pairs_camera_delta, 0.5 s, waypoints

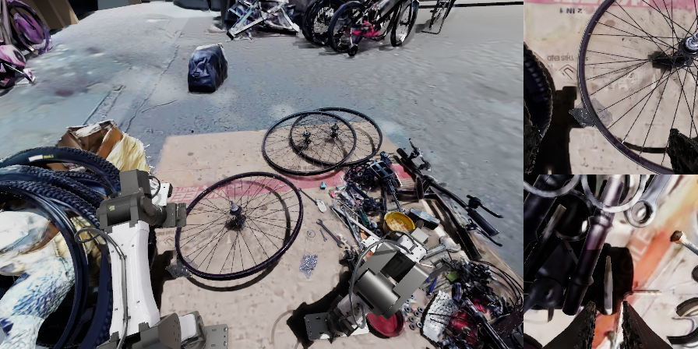R 443 347 819, 4 55 84, 79 -53 32, 22. L -288 136 669, -3 26 97, 99 -10 5, 94. Camera 894, -2 -69 -72

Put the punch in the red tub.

R: position x=-1 y=-3 z=+1 rotation rx=+0.8 ry=-1.1 rz=+0.8 grip=-1
